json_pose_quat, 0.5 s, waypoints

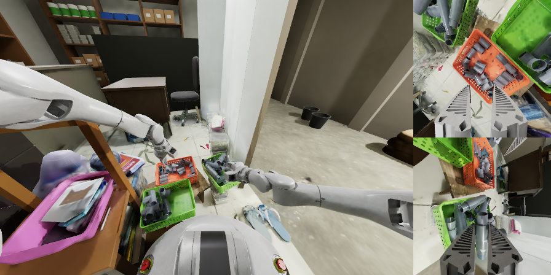R 587 -107 166, 75 32 -58, 57 15 81, 36. L 638 273 186, 37 1 -93, -82 47 -33, 65. Base. Camera 39 23 759, 84 0 -54, 0 -100 0
{"right": {"position": [0.587, -0.107, 0.166], "rotation": [0.236, 0.522, 0.720, 0.391], "gripper": 0.036}, "left": {"position": [0.638, 0.273, 0.186], "rotation": [0.165, -0.508, 0.840, -0.094], "gripper": 0.065}, "base": [0.000, 0.000, 0.000]}

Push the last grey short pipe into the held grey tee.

{"right": {"position": [0.586, -0.106, 0.153], "rotation": [0.235, 0.520, 0.721, 0.392], "gripper": 0.000}, "left": {"gripper": 0.066}}
